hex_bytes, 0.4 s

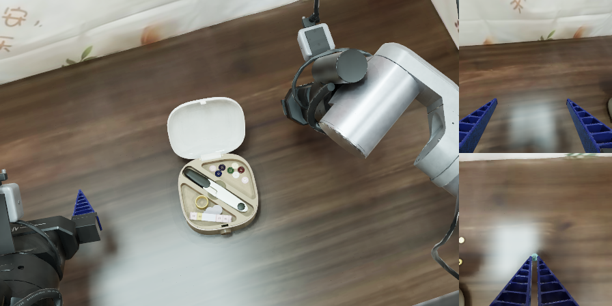R 130 826 403, -15 86 49, 95 -1 30, 10. L -260 766 217, -13 57 81, 99 -2 17, 103. Camera 881, 0 94 35, 100 0 0

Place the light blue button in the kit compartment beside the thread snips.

74C60573289E7D4703F87800800800800800800000
